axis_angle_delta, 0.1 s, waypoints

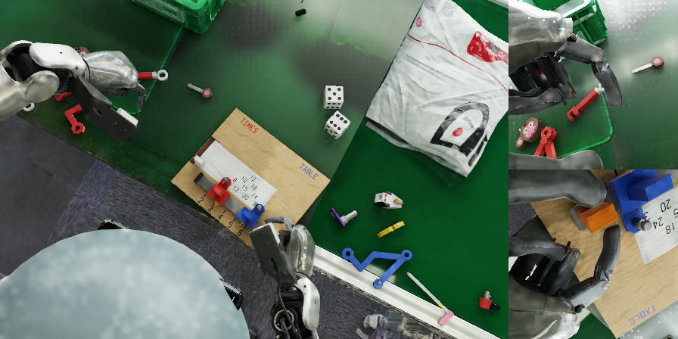R 315 -24 53, 13 84 -52, 98 -18 -4, 19, tips 91 103 103, 39 136 132, 15 103 70, -4 109 76, -20 104 68. L 377 319 162, -23 -15 -96, -89 43 15, 40, tips 96 -102 97, 41 -150 135, 15 -102 70, -3 -112 70, -17 -107 70. Camera 141 -94 1157, 24 13 -96, 47 -88 0

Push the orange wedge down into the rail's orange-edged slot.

right position: 0.0 -1.1 1.1; rotation: -0.59 -0.75 -0.30 0.5; gripper: 2.6; thumb: 0.0 0.0 0.0; index: 0.0 -0.1 0.0; middle: 0.0 0.0 0.0
left position: -1.1 2.7 -2.2; rotation: 0.84 -0.54 -0.08 5.1; gripper: 3.8; thumb: -0.1 -0.1 0.0; index: 0.0 0.1 0.0
